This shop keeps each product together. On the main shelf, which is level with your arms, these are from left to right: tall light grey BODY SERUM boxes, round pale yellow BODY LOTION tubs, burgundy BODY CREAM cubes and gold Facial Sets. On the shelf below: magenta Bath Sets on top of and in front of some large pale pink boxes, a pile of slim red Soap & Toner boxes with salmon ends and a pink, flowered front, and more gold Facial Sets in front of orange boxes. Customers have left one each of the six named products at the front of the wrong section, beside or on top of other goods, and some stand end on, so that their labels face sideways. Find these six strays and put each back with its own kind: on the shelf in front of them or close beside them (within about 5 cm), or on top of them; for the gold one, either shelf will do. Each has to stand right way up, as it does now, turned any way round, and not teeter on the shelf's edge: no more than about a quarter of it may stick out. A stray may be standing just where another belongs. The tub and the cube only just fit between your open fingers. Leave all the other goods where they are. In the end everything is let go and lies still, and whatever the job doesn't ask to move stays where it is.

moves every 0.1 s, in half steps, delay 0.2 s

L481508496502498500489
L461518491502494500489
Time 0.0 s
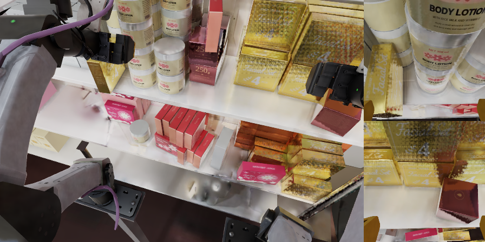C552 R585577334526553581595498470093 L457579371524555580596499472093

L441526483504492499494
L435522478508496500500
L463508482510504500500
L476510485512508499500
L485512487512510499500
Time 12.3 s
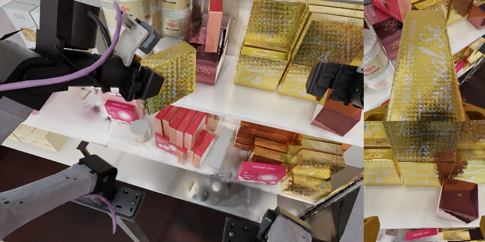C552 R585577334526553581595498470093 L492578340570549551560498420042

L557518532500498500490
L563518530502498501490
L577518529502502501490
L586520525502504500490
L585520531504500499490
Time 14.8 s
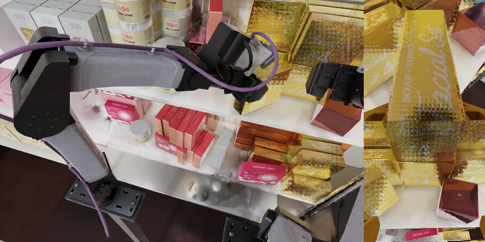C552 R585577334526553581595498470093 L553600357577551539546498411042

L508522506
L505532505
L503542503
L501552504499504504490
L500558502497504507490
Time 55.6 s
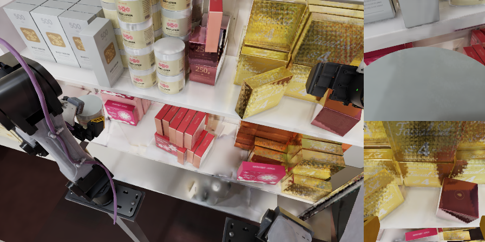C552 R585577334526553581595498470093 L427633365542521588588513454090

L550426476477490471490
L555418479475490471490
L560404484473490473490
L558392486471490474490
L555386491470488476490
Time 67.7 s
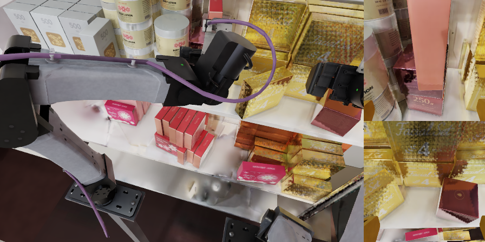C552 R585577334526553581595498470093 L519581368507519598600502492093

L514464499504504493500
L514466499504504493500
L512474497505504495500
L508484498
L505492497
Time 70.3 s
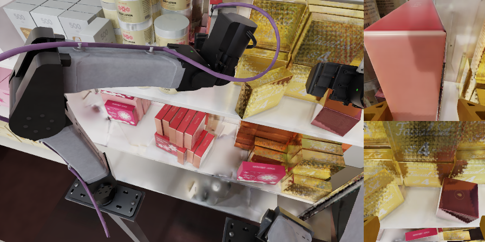C552 R585577334526553581595498470093 L524579381507518598600499493055

L501508522
L502506518
L503504512
L502504508
L500504508
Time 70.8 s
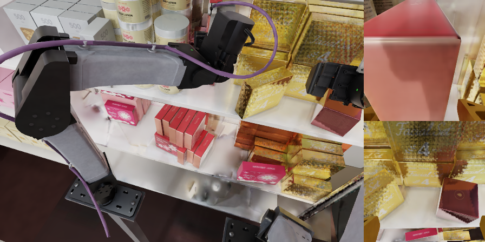C552 R585577334526553581595498470093 L524579384507518598600499493055

L500504508
L500504508
L499504506
L501504504
hold
hold
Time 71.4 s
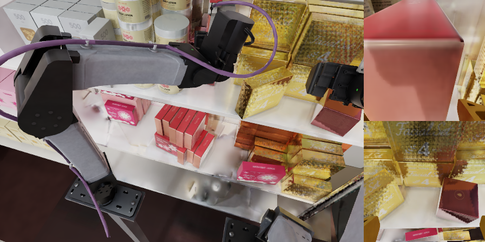C552 R585577334526553581595498470093 L524580385507518598600499493055

hold
hold
L496500499500498500460
L492500500500498500460
L492488500500498500475
L494476499500498500479
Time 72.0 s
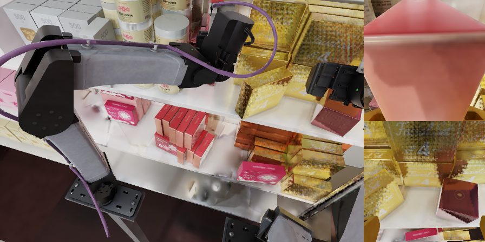C552 R585577334526553581595498470093 L524580385507518598600499494033

L494476499500500500478
L494480499500500500478
L493488497
L493490496
L493488496
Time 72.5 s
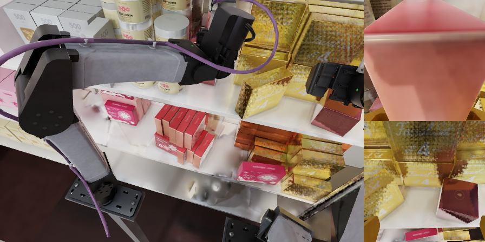C552 R585577334526553581595498470093 L524578385507518598600499493033

L493486496
L493486497
L493484497
L493486497
L493488497
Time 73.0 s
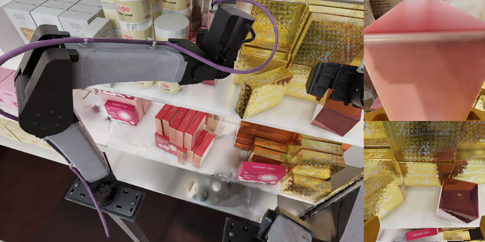C552 R585577334526553581595498470093 L524579385507519598600500493033

L493488497
L495488497
L495490497
L495490497
L496494499
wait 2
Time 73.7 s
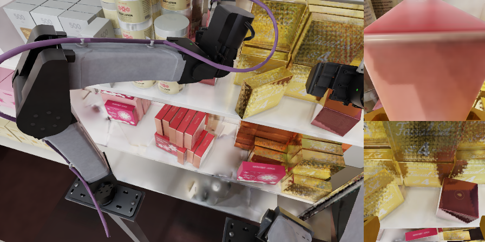C552 R585577334526553581595498470093 L523577385507518598600499493033

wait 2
L506502492502500500490
L511500485504500499490
L515500476504502499490
L520500473506504499490
L521502468506506499490
L517504469508504498490
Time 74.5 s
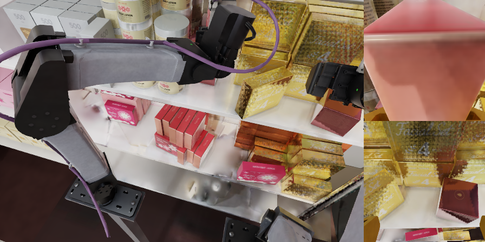C552 R585577334526553581595498470093 L524576383507517598600500493033

L515508468508504498490
L515512468506504499490
L516514465506504499490
L516512463506504499490
L517514457506506499490
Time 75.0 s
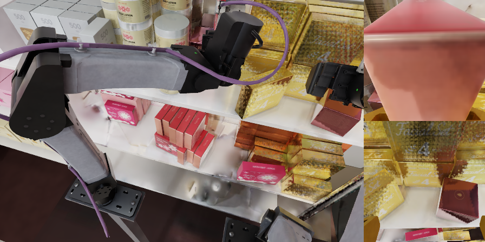C552 R585577334526553581595498470093 L528575377511513599599499489033

L518516453506506499490
L519518442506508499490
L519520434506510499490
L512524421506510499490
L504528415504510499490
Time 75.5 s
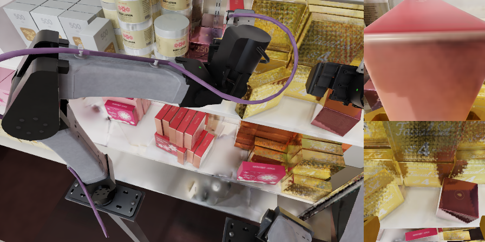C552 R585577334526553581595498470093 L533575367517509598599499483033

L498524441504506499490
L483530446502504500490
L470540443500504502490
L466546442499504502490
L462550437499506502490
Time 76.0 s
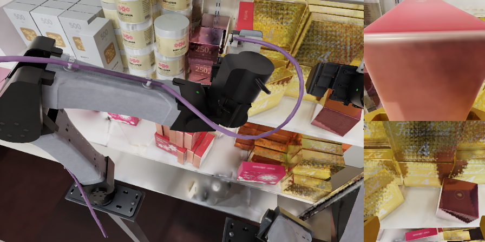C552 R585577334526553581595498470093 L532578354523507597597499477033

L456560443497506503490
L451570448496504507490
L455580449496506509490
L459588448496506509490
L461596450497508513490
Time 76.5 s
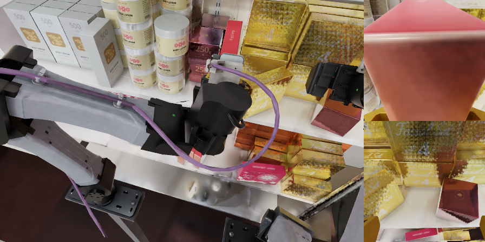C552 R585577334526553581595498470093 L524582341529507596596495472033

L470600450497510513490
L475600448496512511490
L479604447496512511490
L481582463498508511490
L482586469499506513490
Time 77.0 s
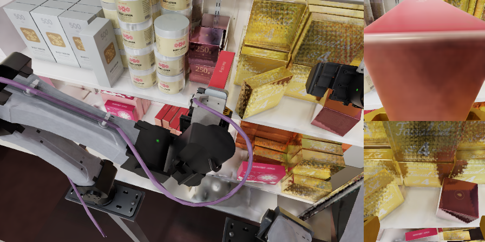C552 R585577334526553581595498470093 L521596330539510592592496462033

L484596467499508513490
L486612458500512516490
L486626460501512520490
L486626468498512519490
L486616477498510517490
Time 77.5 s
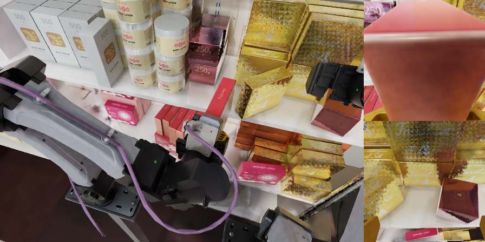C552 R585577334526553581595498470093 L521608321547514587588494454033

L488616482494510516490
L494616485491510513490
L494622485489512513490
L493624489485512516490
L494622493483510516490
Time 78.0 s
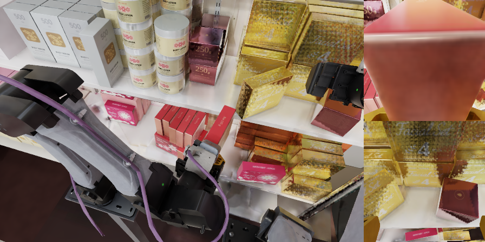C552 R585577334526553581595498470093 L521626317551520584586498448033

L493610496483508514490
L494612510481506517490
L495612524477504518490
L492596527481502517490
L499582539485502516490
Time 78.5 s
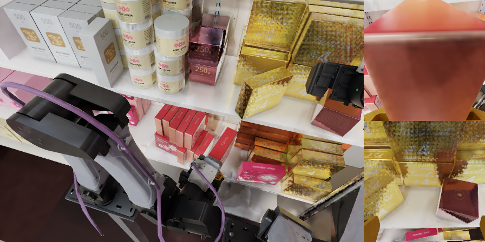C552 R585577334526553581595498470093 L524645317553535578583496445033

L506570552487502515490
L506564558490500517490
L508560560495500515490
L520556557500500510490
L528556559501500506490
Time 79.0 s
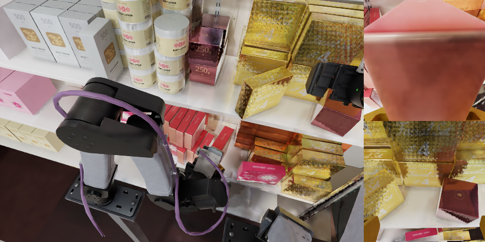C552 R585577334526553581595498470093 L526653328548543577586496449033

L529562561507496503490
L529566555510494498490
L522564542512494497490
L518570533513492495490
L513572530515488494490
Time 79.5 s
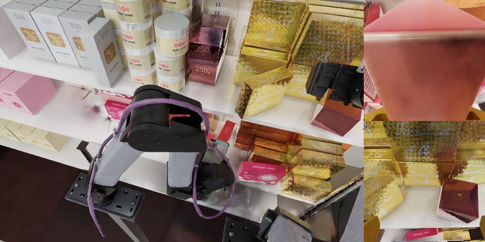C552 R585577334526553581595498470093 L533664340542540581589499454033

L506570527515488494490
L495576524516484496490
L489580523516480498490
L486576518514482499490
L479584515513482501490
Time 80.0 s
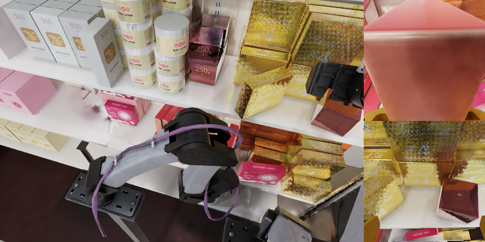C552 R585577334526553581595498470093 L541677345540531586591497459033

L475590516513480503490
L477596516514480505490
L473600523512480507490
L466600531510478508490
L462590532509480510490
